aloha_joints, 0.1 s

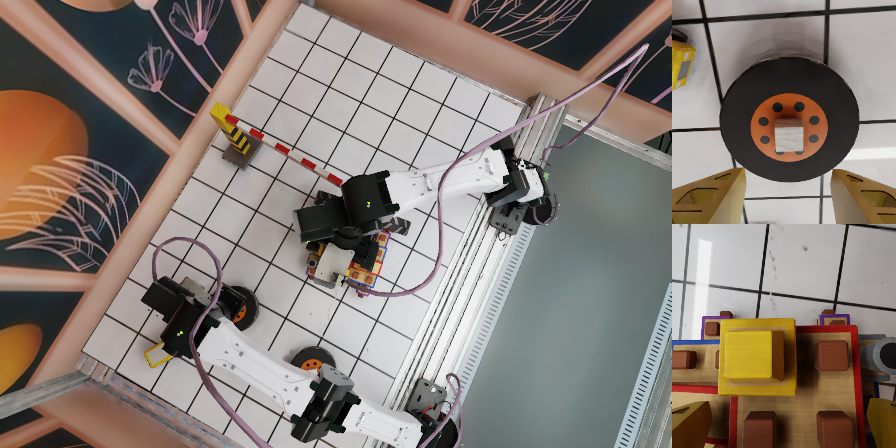R joints 41 130 131 -79 -17 -55, 328 54 158, -5 36 -93, 99 14 0, 83. L joints -4 146 149 -88 0 0, 499 269 102, 8 0 -100, -8 -100 0, 40. Camera 302 123 924, 8 -16 -98, -89 -46 0
[-0.078, 2.547, 2.596, -1.533, 0.003, 0.003, 0.43, 0.717, 2.270, 2.286, -1.371, -0.304, -0.953, 0.90]

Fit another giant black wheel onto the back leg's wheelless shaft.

[-0.078, 2.556, 2.612, -1.543, 0.004, 0.007, 0.43, 0.719, 2.268, 2.283, -1.351, -0.314, -0.943, 0.90]
